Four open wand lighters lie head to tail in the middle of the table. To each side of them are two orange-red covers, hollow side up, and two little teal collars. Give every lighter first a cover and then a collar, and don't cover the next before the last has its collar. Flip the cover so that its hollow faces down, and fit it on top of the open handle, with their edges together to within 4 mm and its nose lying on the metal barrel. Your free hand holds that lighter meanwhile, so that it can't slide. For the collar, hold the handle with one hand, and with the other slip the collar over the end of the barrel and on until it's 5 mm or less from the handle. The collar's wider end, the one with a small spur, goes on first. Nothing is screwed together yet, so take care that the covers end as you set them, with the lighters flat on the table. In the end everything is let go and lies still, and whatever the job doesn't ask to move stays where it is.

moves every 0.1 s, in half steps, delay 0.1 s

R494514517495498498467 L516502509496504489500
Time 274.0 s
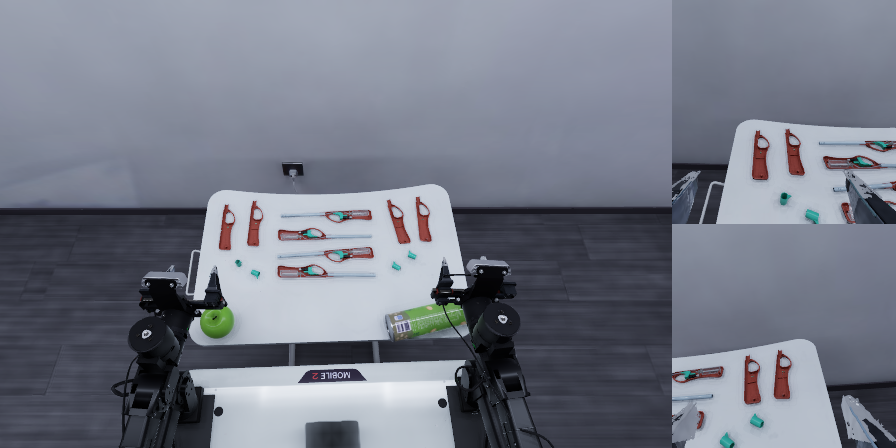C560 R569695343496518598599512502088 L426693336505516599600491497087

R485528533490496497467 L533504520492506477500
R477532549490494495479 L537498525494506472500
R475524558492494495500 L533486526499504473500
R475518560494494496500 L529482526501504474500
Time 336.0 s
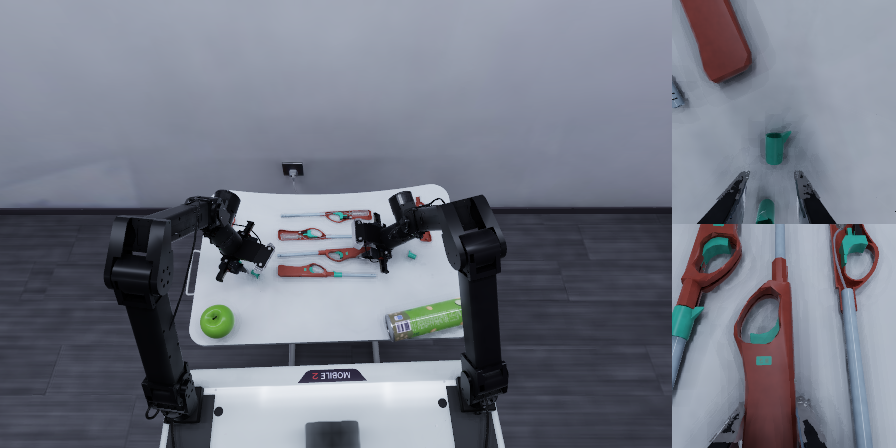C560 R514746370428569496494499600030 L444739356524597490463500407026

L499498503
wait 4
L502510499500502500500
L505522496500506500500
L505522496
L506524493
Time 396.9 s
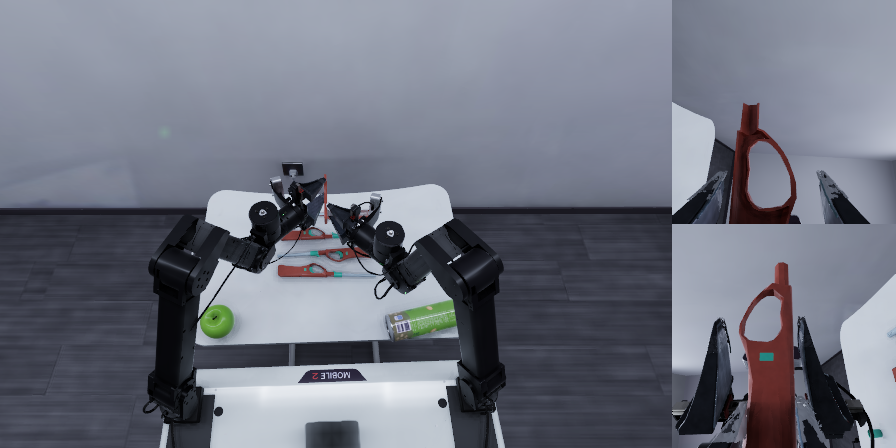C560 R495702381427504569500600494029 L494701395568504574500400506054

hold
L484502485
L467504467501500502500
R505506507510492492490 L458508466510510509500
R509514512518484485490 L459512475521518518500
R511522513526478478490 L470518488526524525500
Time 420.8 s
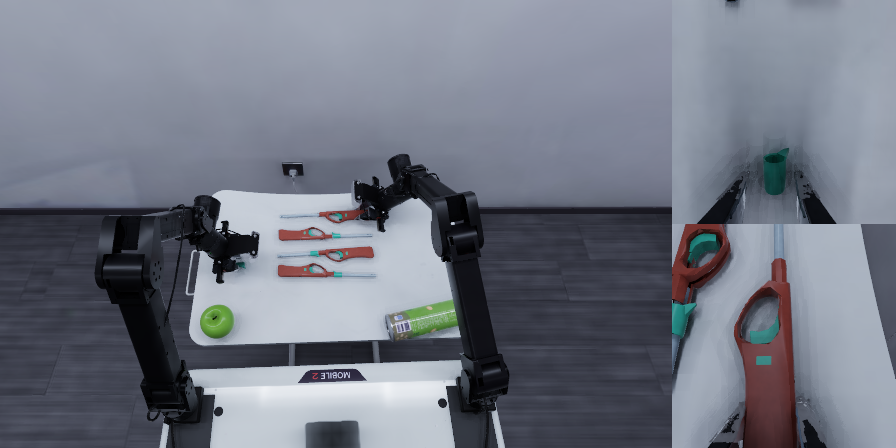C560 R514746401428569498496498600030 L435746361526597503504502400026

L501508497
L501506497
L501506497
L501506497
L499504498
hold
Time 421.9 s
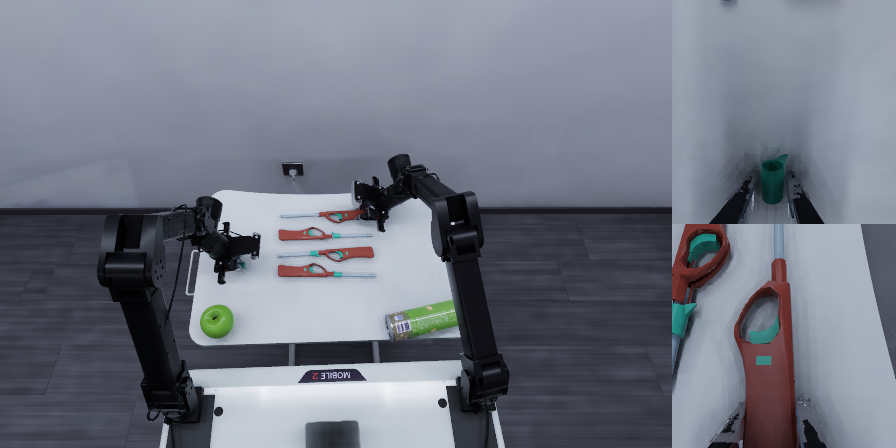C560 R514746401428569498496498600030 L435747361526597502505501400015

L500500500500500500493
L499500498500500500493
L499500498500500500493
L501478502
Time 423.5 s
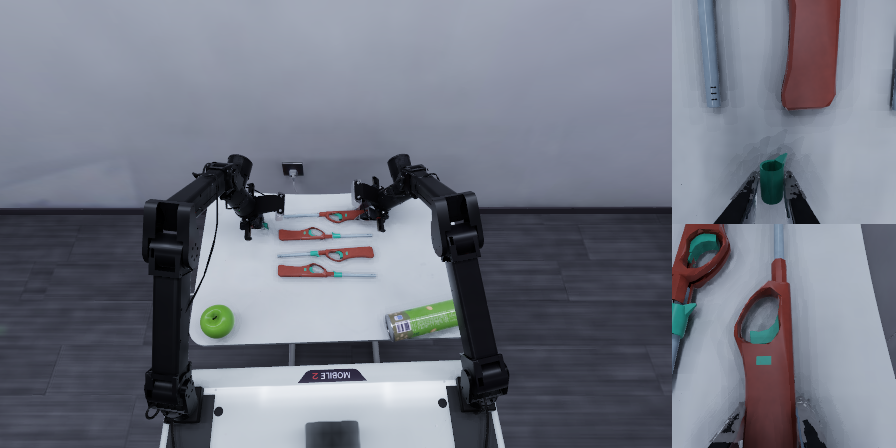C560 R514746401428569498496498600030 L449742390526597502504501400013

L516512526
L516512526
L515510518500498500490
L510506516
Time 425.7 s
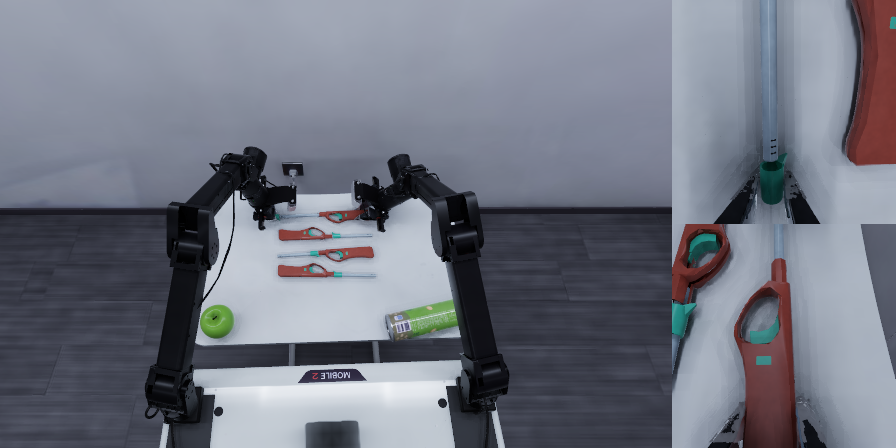C560 R514746401428569498496498600030 L456747399525597502505501400013

L511500502
L511500502
L511502502
L513500501
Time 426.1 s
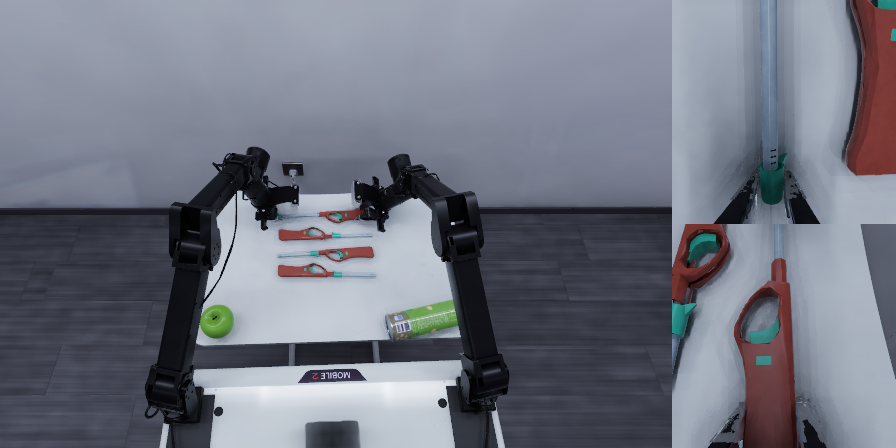C560 R514746401428569498496498600030 L458747399525597502505501400013

L511498502
L507498502
L504498500
L502500499
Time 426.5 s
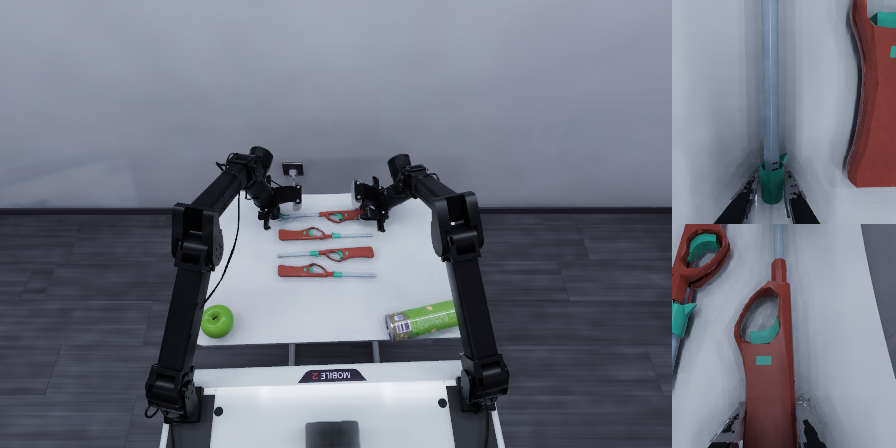C560 R514746401428569498496498600030 L459747399525597502505501400013

hold
L515500501
L526500501
L540500500
L548498502
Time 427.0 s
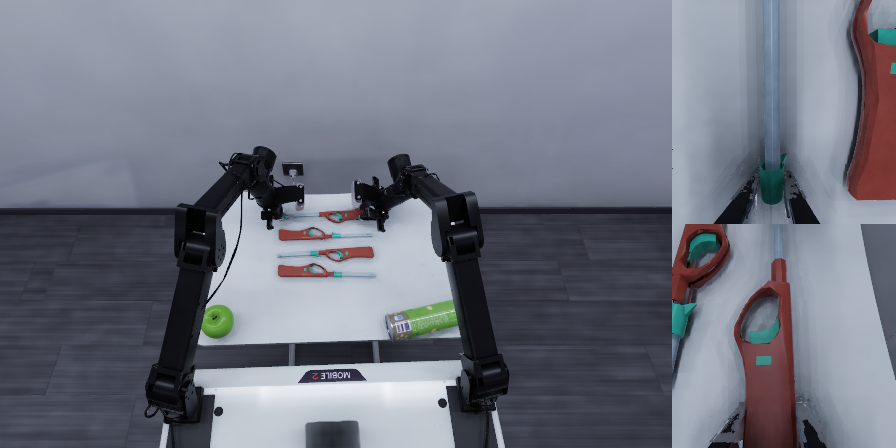C560 R514746401428569498496498600030 L462747400525597502505501400013

L548498502
L545500501
L543500501
L543500501
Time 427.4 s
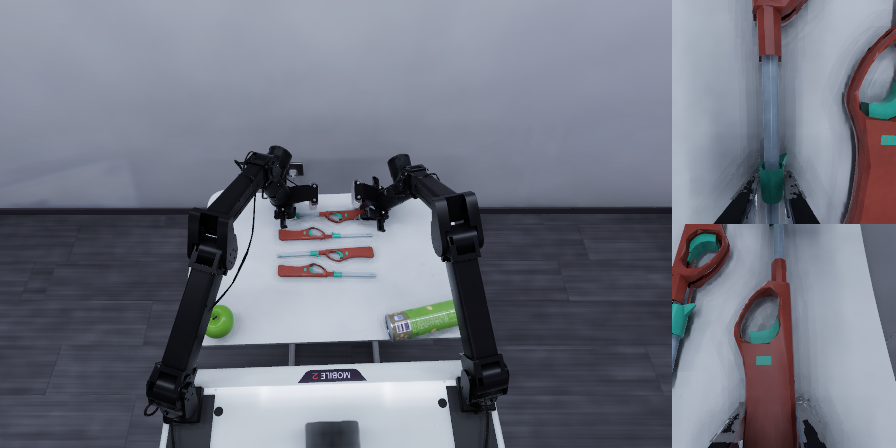C560 R514746401428569498496498600030 L471747400526597502505501400013

L527500499
L523500500
L522498502
L525500499
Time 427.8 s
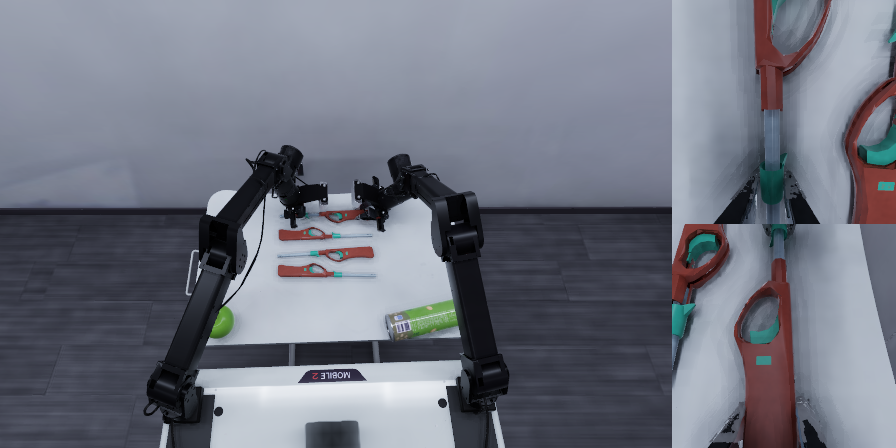C560 R514746401428569499496498600030 L477747401525597503505501400013

L518498498
L513500500
L509498501
L513498501
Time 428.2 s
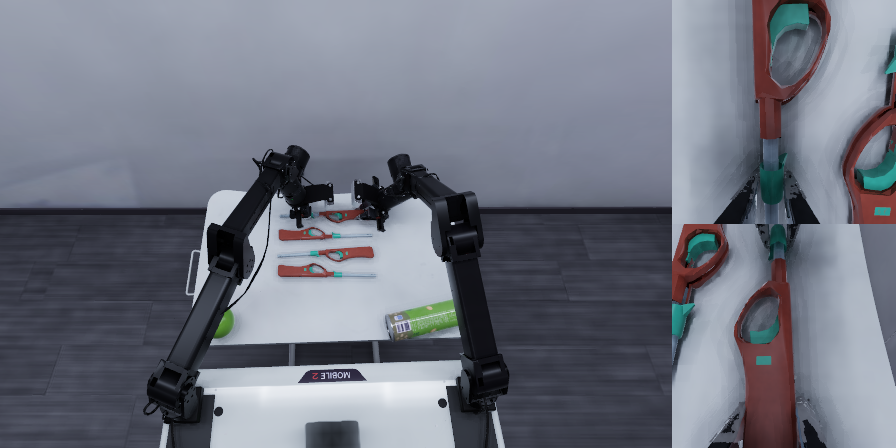C560 R514746401428569499496498600030 L480747401525597503506501400013

L518498502
L519500499501498497490
L515498499
L508498499
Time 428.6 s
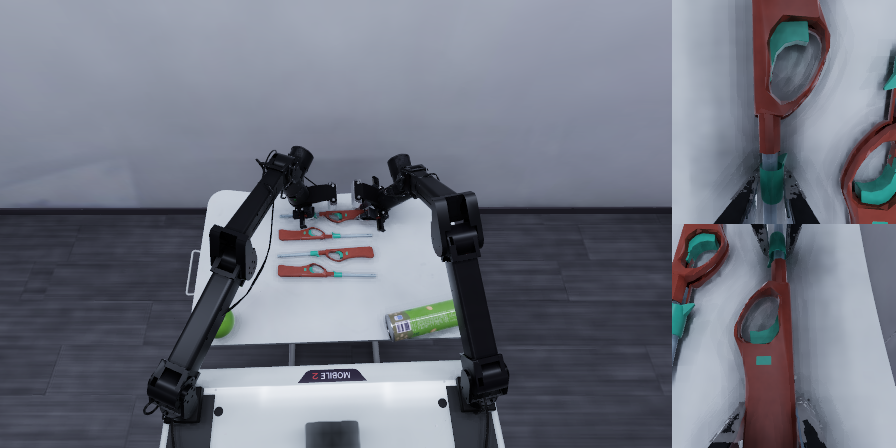C560 R514746401428569499496498600030 L483747401525597504506502400013

L504498500
L504498500
L504498500
L504498500
L504498500
L504498499
hold
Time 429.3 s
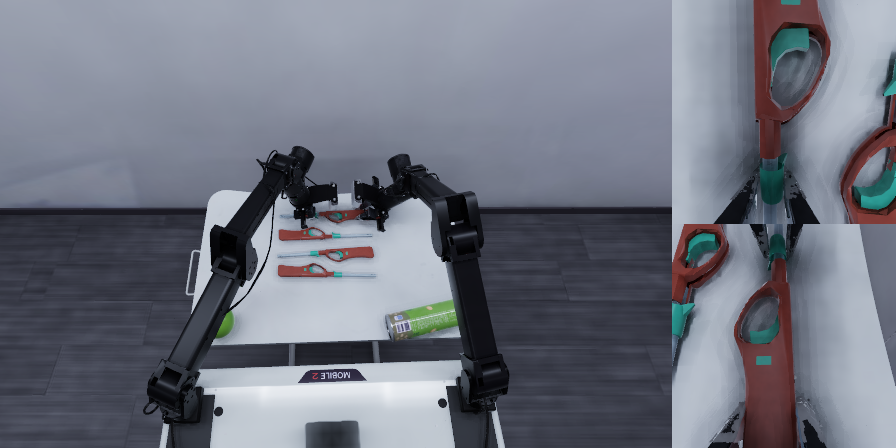C560 R514746401428569499496498600030 L483747401526597504507502400013

hold
L504500499
L504500500502502499490
L506500500
L506500500
L504500500503502501490
L504500500
L504500500505502502490
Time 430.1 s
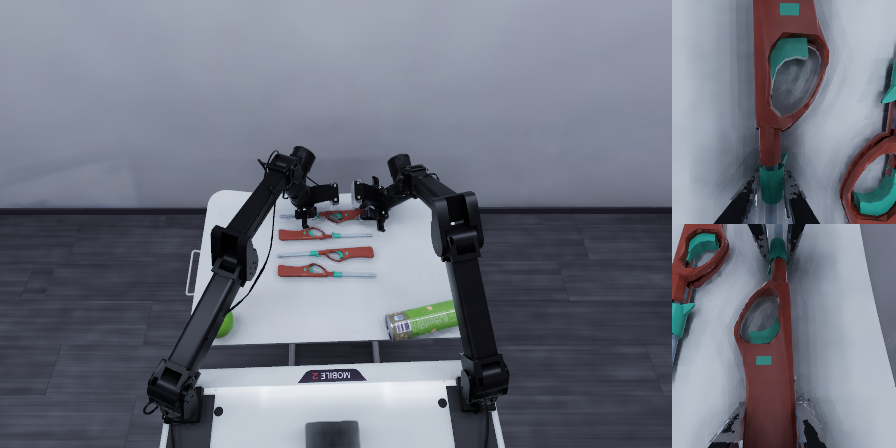C560 R513746401428569498496498600030 L484747401526596504506503400013

L505500502
hold
hold
hold
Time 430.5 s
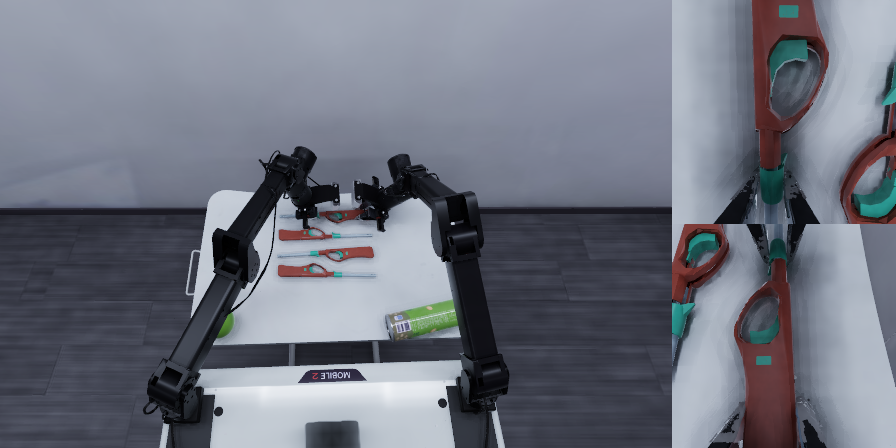C560 R514746401428569498496498600030 L484747401526597505506504400013

hold
hold
hold
hold
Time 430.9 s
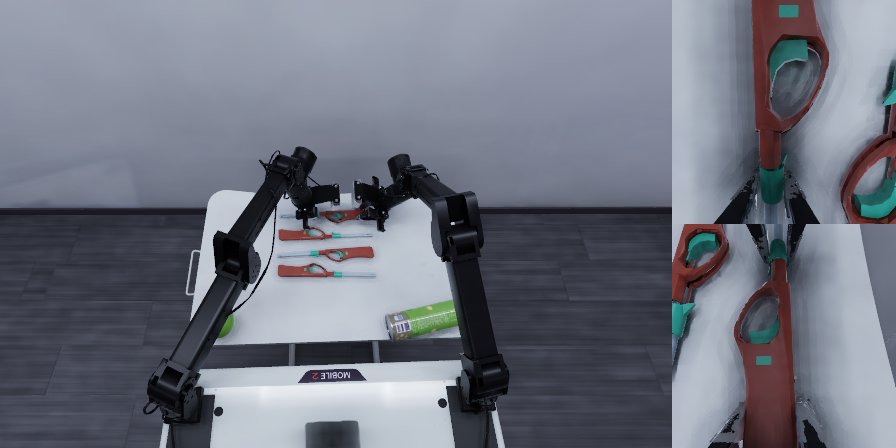C560 R514746401428569498496498600030 L484747401525597506506504400013

hold
hold
R500500500 L503498501502500499520
R500498500499500496490 L503498501502500499520
R499498498499500496521 L499500498500500500516
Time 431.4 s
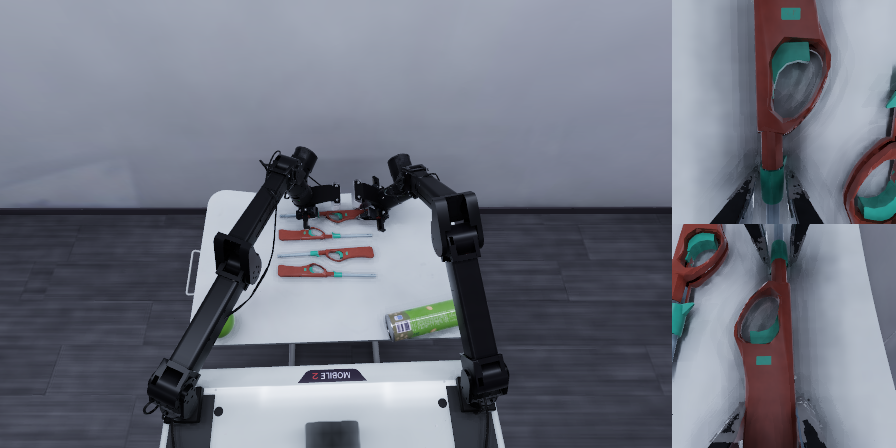C560 R514746401428569499496498600030 L487746401527596507505506400030

R501498497499500498521 L487504499
R501498497499500498516 L481506501497496503500
R497496492 L485504501
R498496490 L491502499
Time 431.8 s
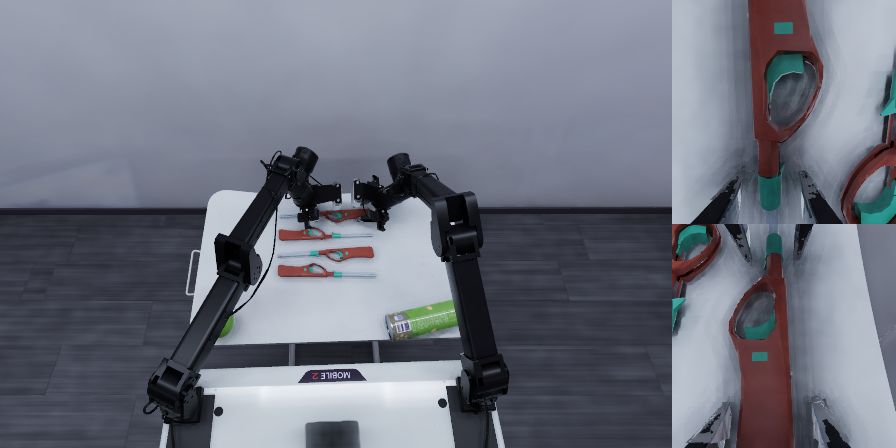C560 R514746402429571500496496600049 L486747401527596507505506400032

R498496490
R497496492
R498486494 L498492501
R497476499 L499484503503500501500
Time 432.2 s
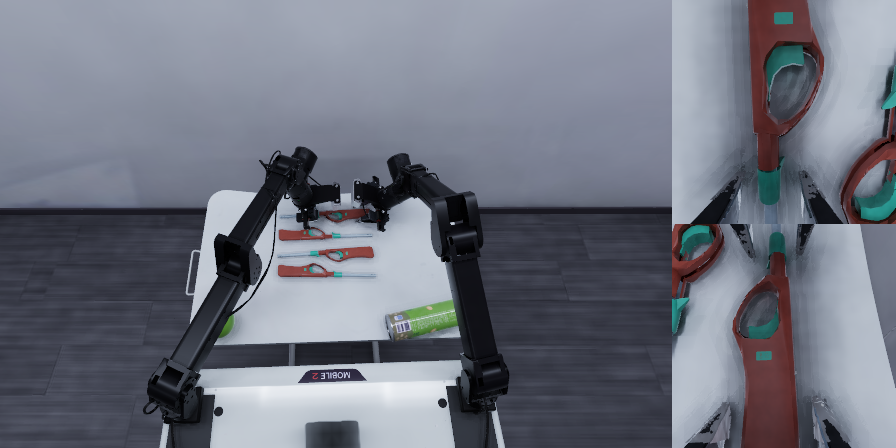C560 R514746401430571499496498600049 L485747401526596506506505400032

R496460501 L500466504
R495444504 L502450506506500500500
R507420495505500507500 L502438506508500499500
R516404486507500506500 L501434502506500500500
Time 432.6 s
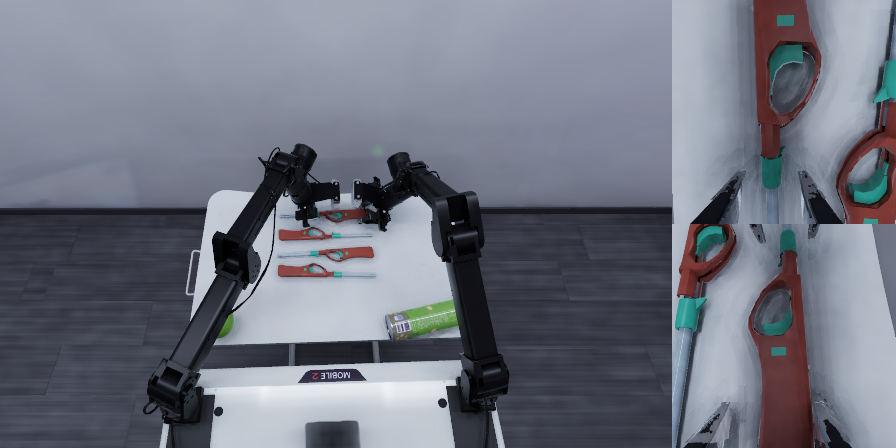C560 R515743399432573496497502600050 L484743401525597507506506400032

R536408470508498504536 L495430498504500499540
R549422459508498504536 L490426497504500499540
R541442466506498504523 L487448494502500499540
R524454483506498504505 L489466493500500500521
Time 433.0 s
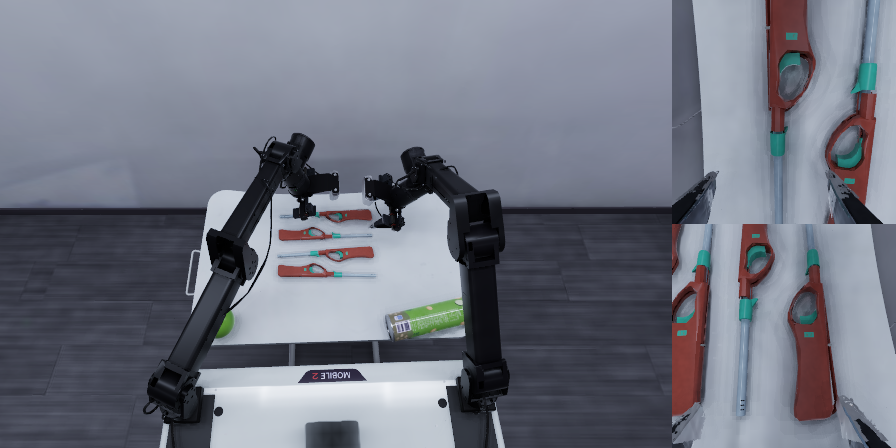C560 R525730390434575496497502600085 L483730401525596510506509401076

R510464492507498506500 L492480495498500501509
R506466493507498506500 L493488494
R506468498507500506500 L496480501
R503468501507500506500 L494478502
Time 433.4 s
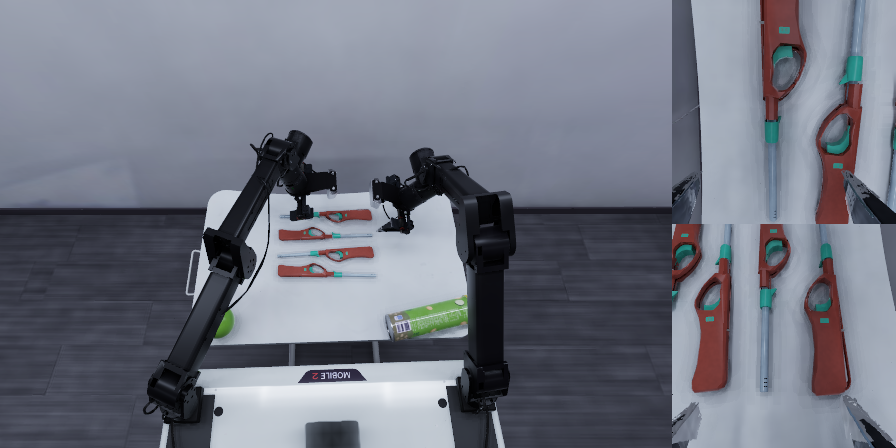C560 R527728388435576496496502600085 L482729399524597508506507400085

R503470501507500508500 L496484500
R503470501507498508500 L495492498499502498500
R503470501507498508500 L494496496
R500472504507498508500 L497494499
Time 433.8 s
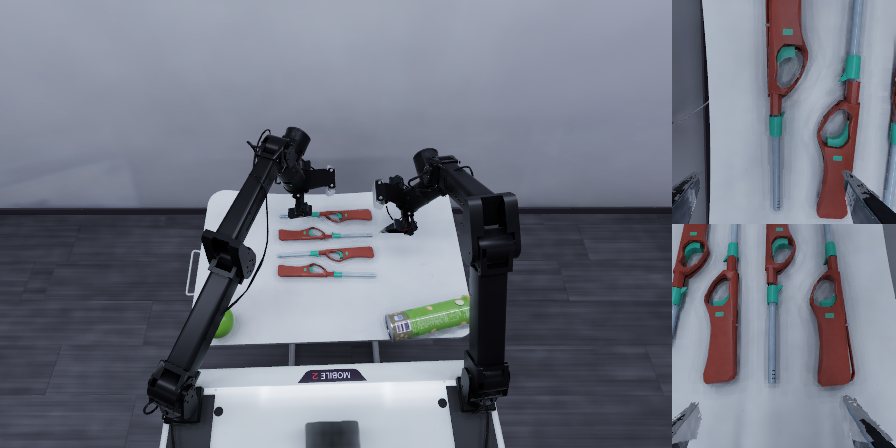C560 R529726386435576496496502600085 L481726400525597509506508400085

R496476506507500508500
R493478509507500508500 L504496499
R491478512507500508500 L505488502
R492478514507500508500 L504492500
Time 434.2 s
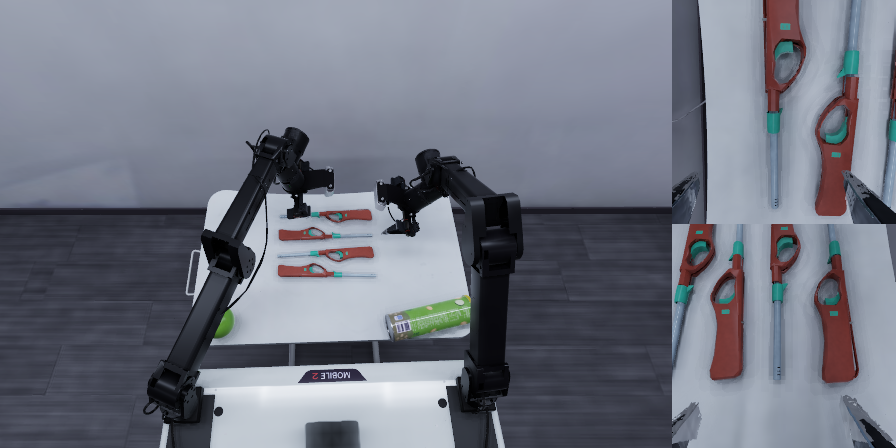C560 R530726385435576496496502600085 L481726399525597509506507400085

R492476514507500508500
R491480512505500509500
R494486507503500508500
R496494501
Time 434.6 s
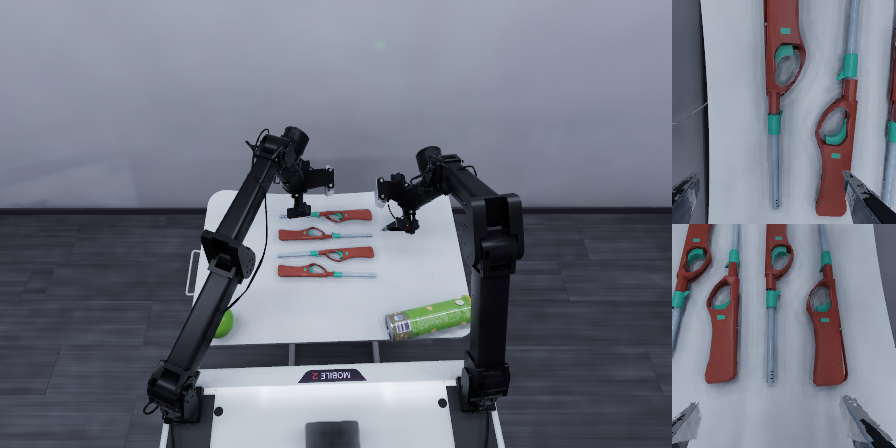C560 R529724386434575498496500600085 L481726399525596508506507400085

R498496501
hold
hold
hold
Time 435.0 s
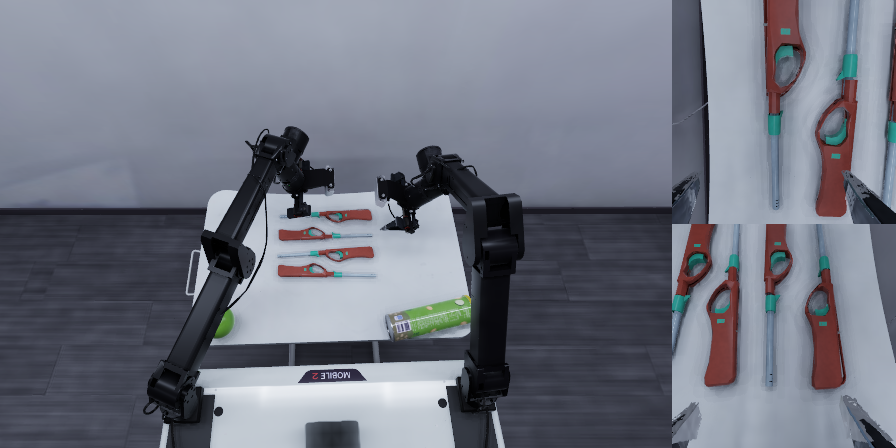C560 R529723387433574498496499600085 L481726399525596508506507400085

hold
L496500501497500499500
L489504506495500493500
L478504516497500486500
L466502523498502477500
L451506522496502472500
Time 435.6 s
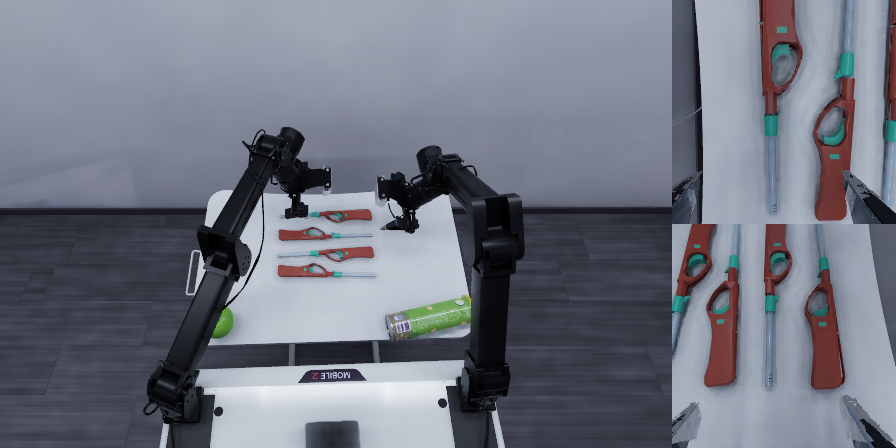C560 R529723387432574498496499600085 L479727400531595505505503400085

L446512516494502466500
L441520501491504465500
L442516492495504463500
L446506488501502461500
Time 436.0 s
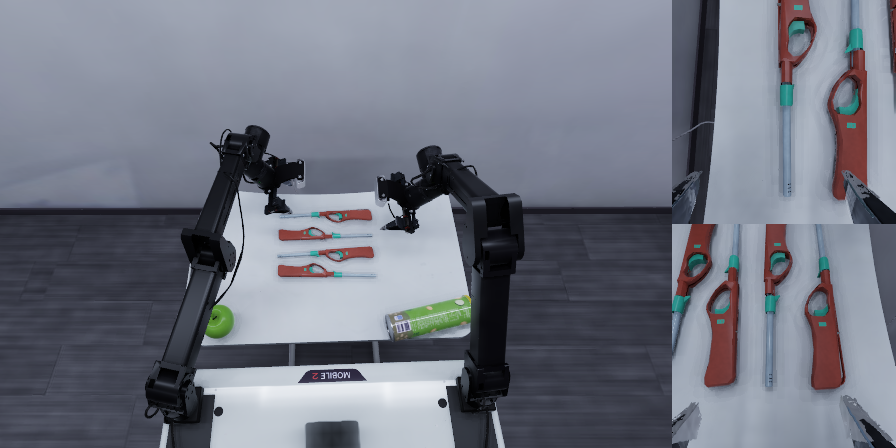C560 R529723387432574498496499600085 L466729403552585501505498400085

L451504482506498464500
L458502477509494467500
L469502475512492474500
L485502476513490483500
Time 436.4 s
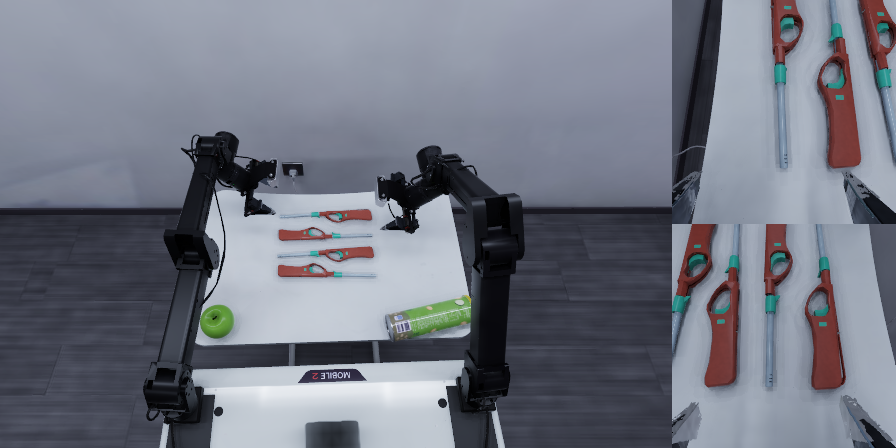C560 R529723387432574498496499600085 L458729403566575498503495400085

L496502478513490489500
L495504481512488491500
L493506481512486493500
L494506483512486493500
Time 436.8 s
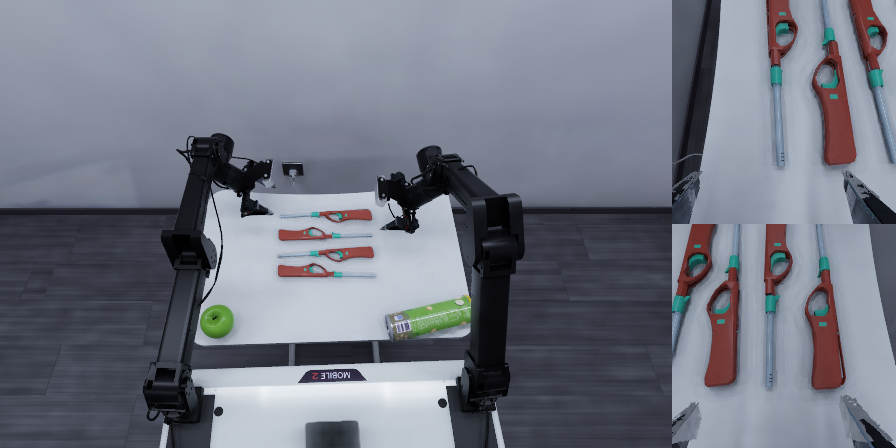C560 R529723387432574498496499600085 L457729402568573497501495400085

L494506483512486493500
L494504483513486495500
L494504485513486495500
L494504485513486495500
L494504485513486495500
L494502485515486494500
L494502485515486494500
L494502485515486494500
L494502485515486494500
L494502485515486494500
L494502485515486494500
L494502485515486494500
L494502485515486494500
L494502485515486494500
L494502485515486494500
L494502485515486494500
L494502485515486494500
L494502485515486494500
L494502485515486494500
L494502485515486494500
L494502485515486494500
L494502485515486494500
R498504505500500500461 L506506498494500500460
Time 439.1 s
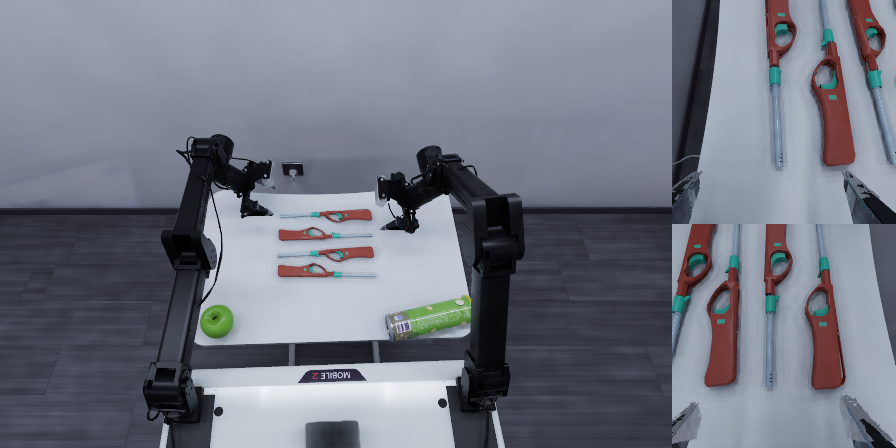C560 R529723387432574498496499600085 L457729402569572496501494400085

R495508508500500500461 L510512498489500500460
R493514511500500500474 L516510503494500500460
R491524510498500501493 L522504507500500500476
R490526514 L525506504497502499488
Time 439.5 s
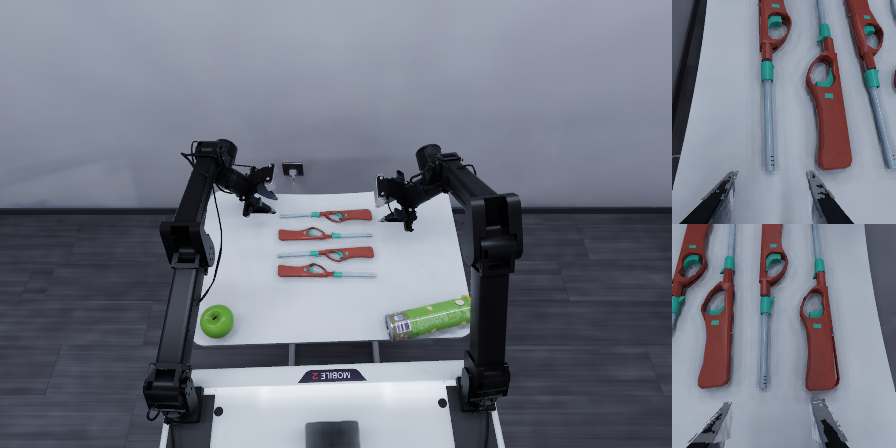C560 R528723388432574499496498600047 L459733400569572492501488401036

R488526519499500503500 L524510502
R487530522 L521516494
R485532523500502504500 L519520489
R484536525 L516516492504498500500
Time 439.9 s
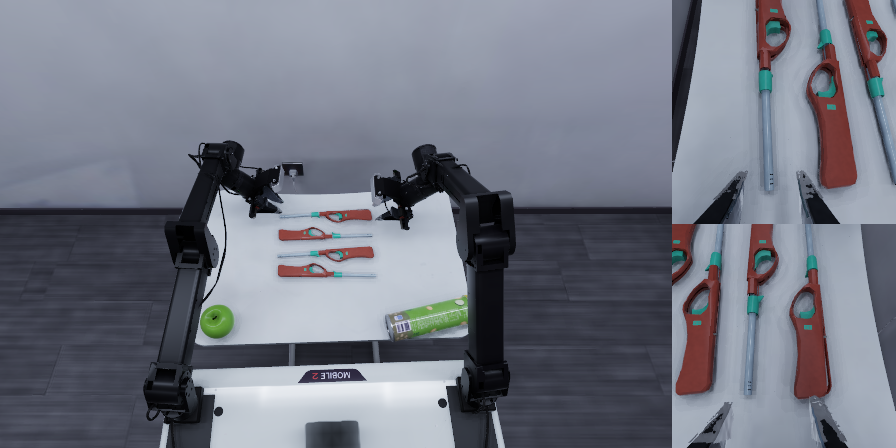C560 R526728392431573499496498600047 L463736399569571490500486401029

R483534528498502505500 L513510501513494500500
R484534525 L513492523527492499500
R486530520 L510490528525492499500
R487526516499500503500 L511498517516494498500
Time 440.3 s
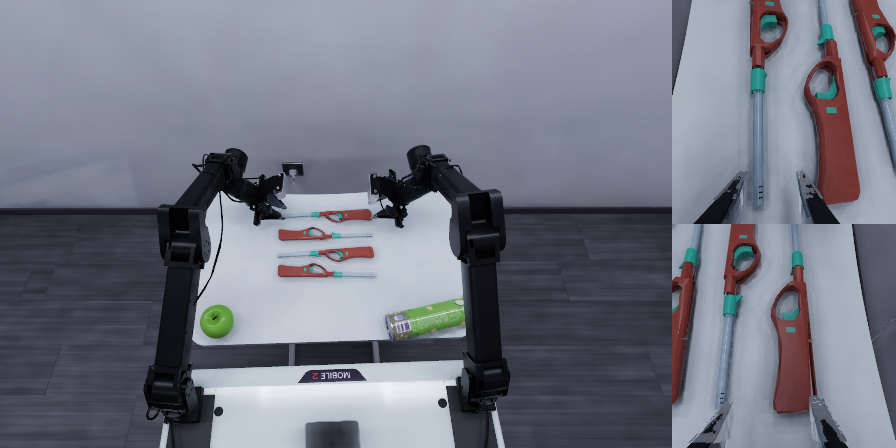C560 R524733397430571499496498600047 L464739398570571495503490400029

R493518509 L509494514513496500500
R494516507 L507490512511498500500
R493514509 L506488511508498499500
R493518509 L505492509508498499500
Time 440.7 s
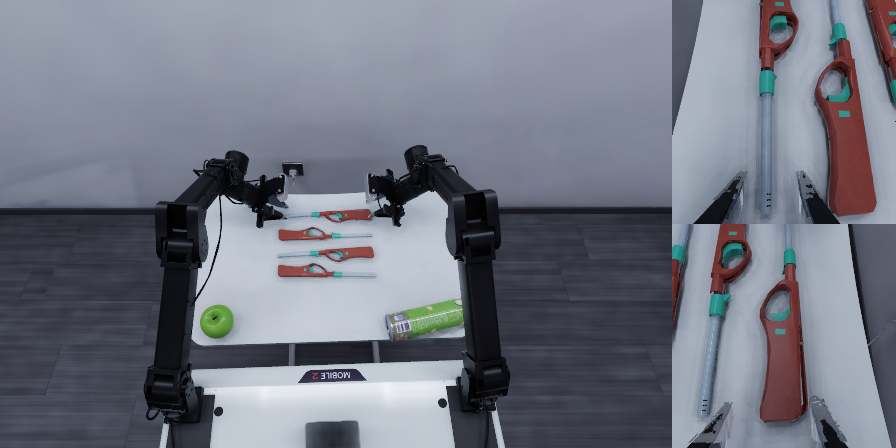C560 R523735399429570499496497600047 L465740399570571500505496400029

R492520507496502501500 L507492506508498499500
R492520507 L507490508509498501500
R493516505 L506486511508498499500
R496512501 L505488509506498500500
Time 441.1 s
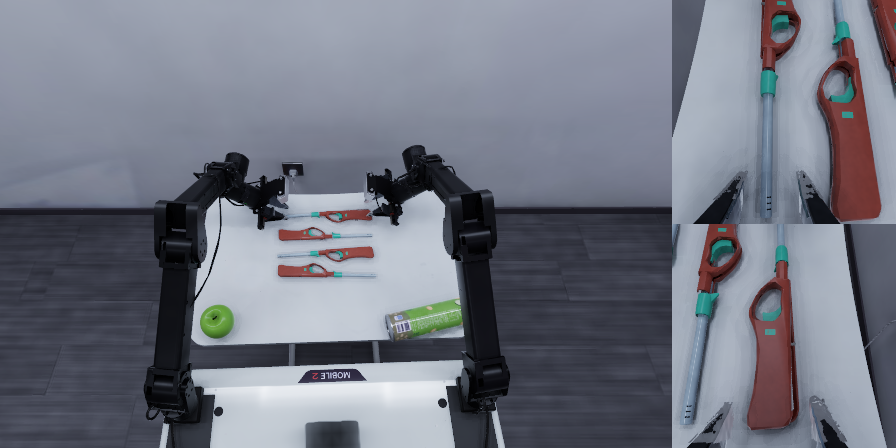C560 R522737401429570499496498600047 L466741399571571503506498400029

R496508500 L503488508
R497508499 L503488508
R497508497 L502490506
R497510497 L501494504
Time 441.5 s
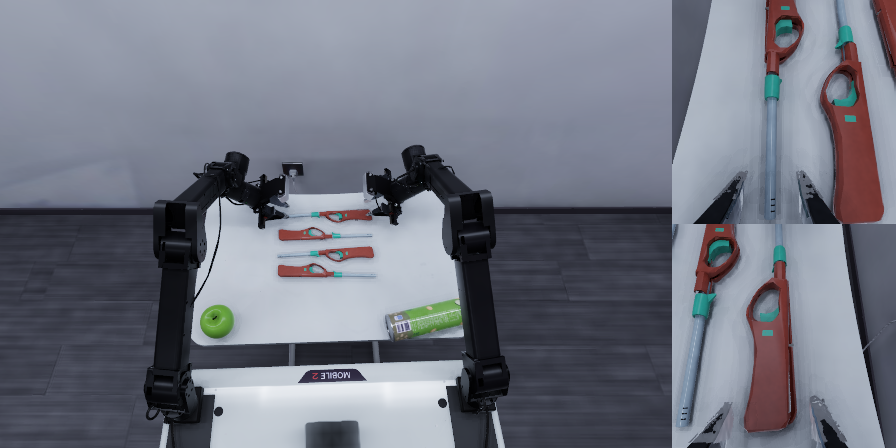C560 R521737401429570499497498600047 L466740400571571504506500400029

R497508499
R500504500
hold
hold
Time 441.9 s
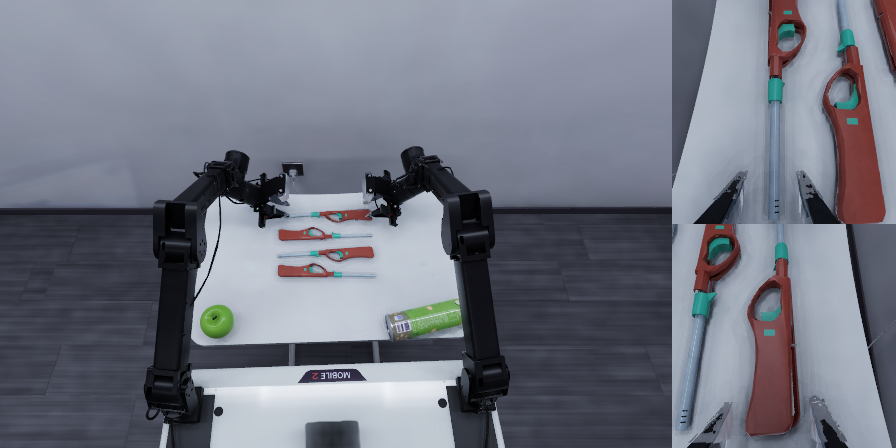C560 R521738401429570499497499600047 L466739400571570505507501400029

hold
R489508500 L513514500
R481516501499500503500 L522524502
R476520498 L527528503
R482518498 L522532501
R487512500 L513528501
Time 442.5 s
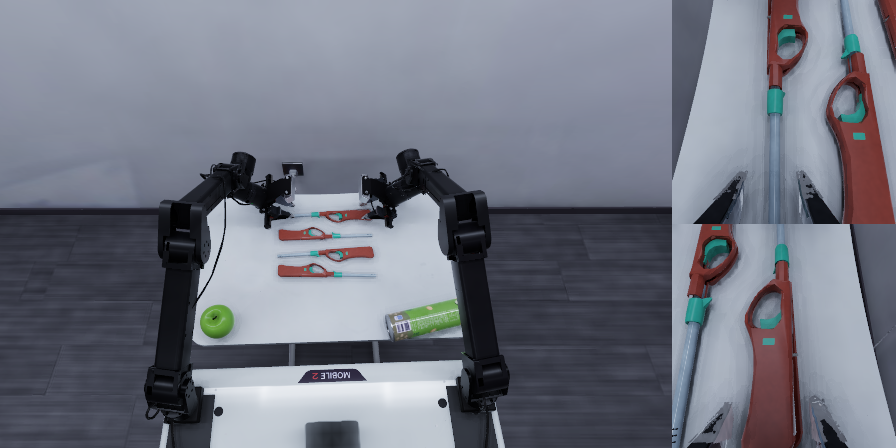C560 R518741401428569498497499600047 L470741400571570505506501400029

R490510502 L511522502
R489510500 L511522500
R491510499 L509520501
R491510499 L508520499
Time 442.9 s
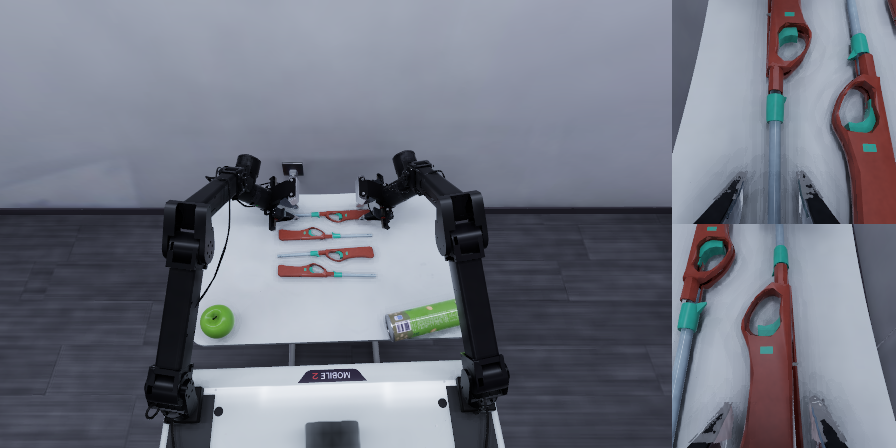C560 R516742401428569498497499600047 L473744401571570506506501400029

R491510499 L508522499
R493510498 L509520501
R497508499 L504516500
R500506500 L500512500
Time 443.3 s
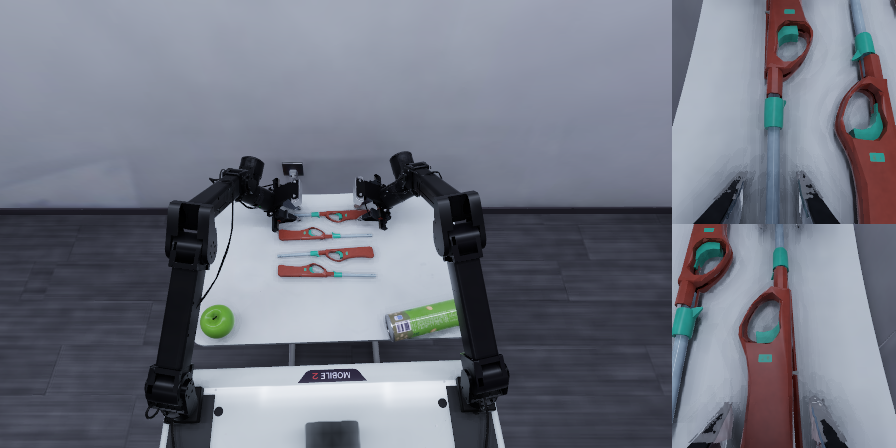C560 R515743401427569498497499600047 L474746401571571505506501400029

R502504499 L498508501
L497510499
L497510499498498501477
L497508499498498501477
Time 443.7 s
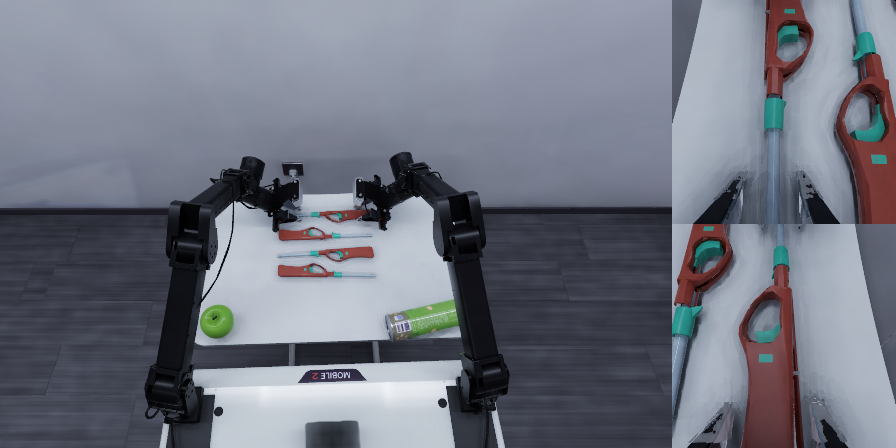C560 R514744401428569498497499600047 L474746401571571505507501400024

L497506499498500501488
L499504498
L499504498
L497504499
